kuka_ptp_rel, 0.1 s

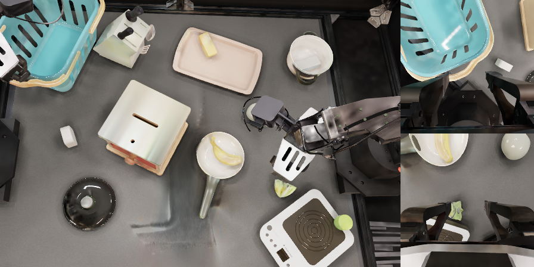R joints 8 -13 41 -4 62 45, -22 -212 110, 3 2 -100, 81 -58 2, 51. L joints 43 -39 44 3 76 -1, 141 330 188, 12 -11 -99, -70 -71 -1, 52. Camera -183 40 781, 30 -10 -95, -4 -99 10

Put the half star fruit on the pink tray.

R: PTP_REL {A1 1.34, A2 1.79, A3 0.34, A4 1.32, A5 -0.50, A6 -2.00}
R: GRIP(51.8)
